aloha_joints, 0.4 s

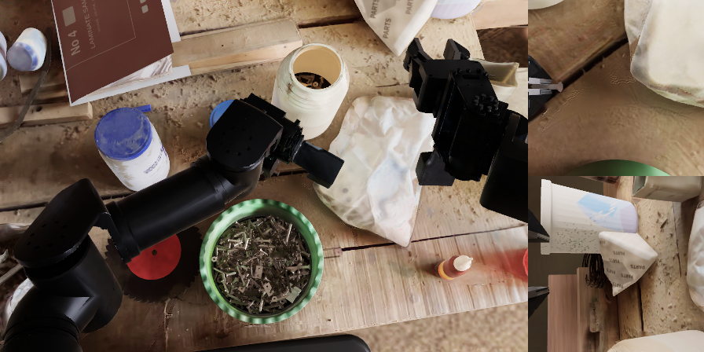R joints -90 -68 103 -123 71 -3 61, 546 -262 267, 86 -12 -50, 14 99 0, 44. L joints -58 10 -83 -72 -27 26 -81, 473 -12 15, 0 0 -100, -81 59 1, 4. Camera 191 23 898, 29 -3 -96, -10 -99 0
[-1.018, 0.180, -1.451, -1.249, -0.469, 0.448, -1.406, 0.04, -1.565, -1.192, 1.796, -2.149, 1.246, -0.048, 1.059, 0.41]

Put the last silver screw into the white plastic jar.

[-1.122, 0.310, -1.410, -1.538, -0.489, 0.400, -1.479, 0.00, -1.565, -1.192, 1.796, -2.149, 1.246, -0.048, 1.059, 0.42]
